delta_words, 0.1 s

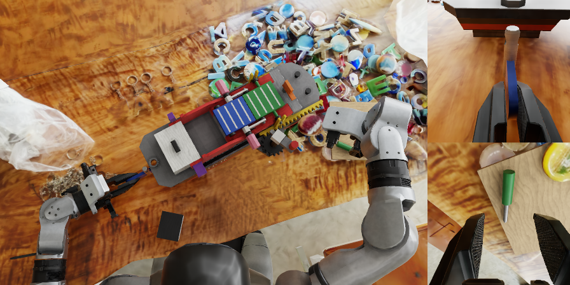R 298 762 174, 6 100 -2, 36 0 93, 42. L -174 822 111, 84 29 46, 48 0 -88, 7. Camera 846, 0 97 23, 100 0 0

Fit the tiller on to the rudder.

R right 0 tipaway 0 open 1 L right 3 away 1 tipaway 0 close 7
